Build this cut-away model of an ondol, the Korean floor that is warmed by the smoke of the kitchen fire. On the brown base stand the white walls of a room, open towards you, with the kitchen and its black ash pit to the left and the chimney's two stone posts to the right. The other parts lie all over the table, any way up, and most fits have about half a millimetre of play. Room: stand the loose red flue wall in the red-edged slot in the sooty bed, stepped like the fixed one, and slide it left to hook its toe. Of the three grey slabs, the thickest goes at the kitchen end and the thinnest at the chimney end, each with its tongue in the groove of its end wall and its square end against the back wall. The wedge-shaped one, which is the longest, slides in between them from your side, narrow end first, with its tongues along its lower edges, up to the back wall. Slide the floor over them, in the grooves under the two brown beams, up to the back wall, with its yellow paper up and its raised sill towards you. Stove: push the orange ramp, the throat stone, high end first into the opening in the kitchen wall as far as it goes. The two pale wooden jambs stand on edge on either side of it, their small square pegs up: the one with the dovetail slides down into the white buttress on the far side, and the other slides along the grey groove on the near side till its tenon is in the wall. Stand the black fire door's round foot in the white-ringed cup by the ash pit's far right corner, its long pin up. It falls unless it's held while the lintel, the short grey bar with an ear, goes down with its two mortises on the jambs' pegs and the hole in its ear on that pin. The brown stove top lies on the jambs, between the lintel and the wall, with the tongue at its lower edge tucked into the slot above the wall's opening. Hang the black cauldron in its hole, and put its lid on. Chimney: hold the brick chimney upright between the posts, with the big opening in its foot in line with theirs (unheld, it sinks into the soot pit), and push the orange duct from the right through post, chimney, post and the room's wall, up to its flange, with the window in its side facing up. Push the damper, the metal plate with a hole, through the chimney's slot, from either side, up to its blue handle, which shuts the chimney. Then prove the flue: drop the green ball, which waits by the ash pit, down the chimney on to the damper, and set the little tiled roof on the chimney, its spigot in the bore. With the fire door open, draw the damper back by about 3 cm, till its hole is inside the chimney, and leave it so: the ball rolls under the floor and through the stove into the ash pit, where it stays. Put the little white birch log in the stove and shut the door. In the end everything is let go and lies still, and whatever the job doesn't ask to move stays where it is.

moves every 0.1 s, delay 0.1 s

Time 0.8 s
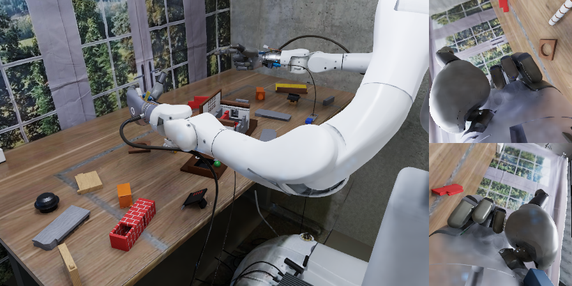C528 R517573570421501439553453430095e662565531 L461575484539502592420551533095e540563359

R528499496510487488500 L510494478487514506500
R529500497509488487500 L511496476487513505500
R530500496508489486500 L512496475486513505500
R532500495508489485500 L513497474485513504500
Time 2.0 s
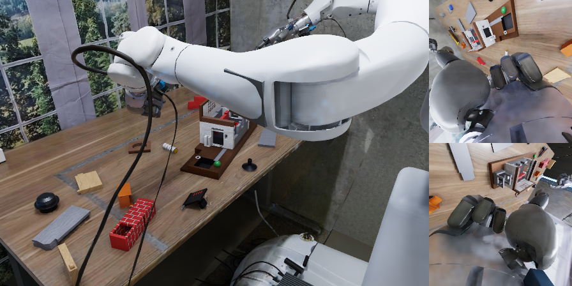C528 R557573562476558422550439439095e680527544 L481573451574553542433565535095e532528342

R522500496504496490500 L512499481489505501500e502493497
R531503491505494485500e505497498 L519501474485506500500e502492497
R522500494504496489500e502506498 L513496484491504500500
R517496492502497492500 L512497484490504501500
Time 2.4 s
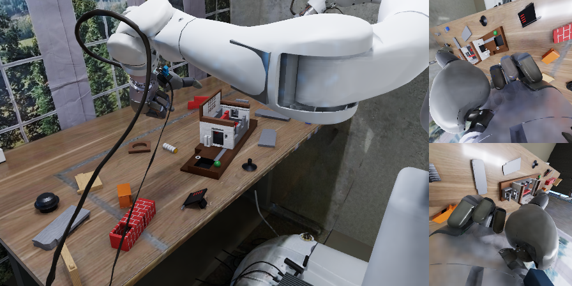C528 R566574560490565425544435438095e682522544 L486573443576559528435570529095e532523341

R522497492504496490500 L515501479487505500500e501494498
R522498493504496489500 L515499480488505501500e501500499
R518500493503497491500e500504500 L510495491494502501500
R515501494503498492500e500509500 L506494495497501501500
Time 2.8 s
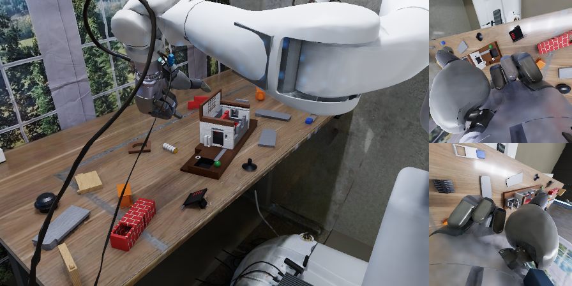C528 R575573558504570428537432436095e683521543 L491573436576563515436573522095e532521340

R510498491501499495500 L504497495497501500500
R508497494502498496500 L503498496497501500500e499512502
R508499496501499496500 L503498497e499516503
R508501497501499496500 L504496502500500500500
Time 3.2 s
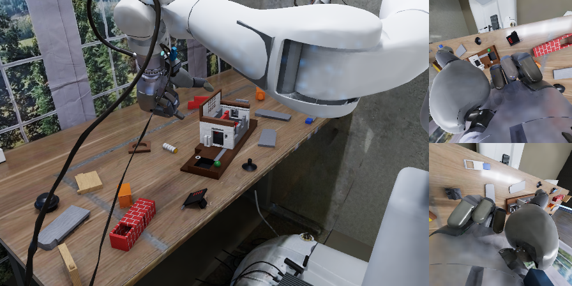C528 R579573556510570429533431436095e682522543 L493572434577563511436574520095e533522340

R508501497501499496500e499503501 L502496500499500500500
R505501497501499497500e498505501 L501498499
R503499496500499498500 Le499506502
R504499497501499498500 Le499508502
